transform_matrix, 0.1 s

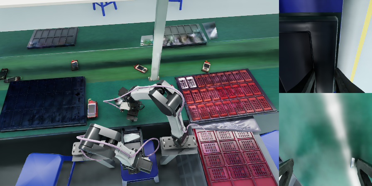R 205 -5 17, -8 2 -100, 96 -27 -8, 89. L -94 13 -56, 1 1 -100, -100 -6 -1, 26. Camera -197 -23 938, 53 -2 -85, -6 -100 -1
right matrix: 0.275 0.958 -0.082 0.205 0.961 -0.275 0.017 -0.005 -0.006 -0.083 -0.997 0.017; gripper: 0.089
left matrix: 0.063 -0.998 0.006 -0.094 -0.998 -0.063 0.006 0.013 -0.005 -0.007 -1.000 -0.056; gripper: 0.026

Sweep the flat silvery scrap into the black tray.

right matrix: 0.274 0.948 -0.161 0.166 0.961 -0.274 0.027 -0.001 -0.018 -0.162 -0.987 0.018; gripper: 0.090
left matrix: 0.061 -0.998 0.004 -0.095 -0.998 -0.061 -0.001 0.012 0.001 -0.004 -1.000 -0.056; gripper: 0.000
